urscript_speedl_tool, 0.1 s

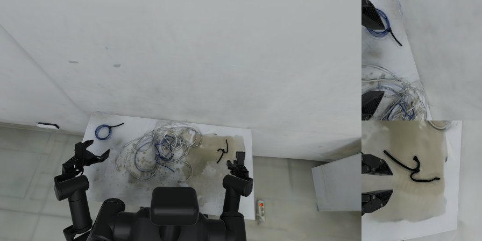R 363 1289 288, 1 85 53, 100 0 -2, 30. L -426 1106 347, 37 58 73, 88 3 -47, 108. Camera 1363, 2 91 41, 100 -2 0

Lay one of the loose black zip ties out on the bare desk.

speedl(in_tool([-0.017, -0.031, 0.048, 0.00, -0.12, 0.06]), a=5) # right
rq_move(189) # right
speedl(in_tool([0.000, 0.000, 0.000, 0.00, 0.00, 0.00]), a=5) # left
rq_move(0) # left
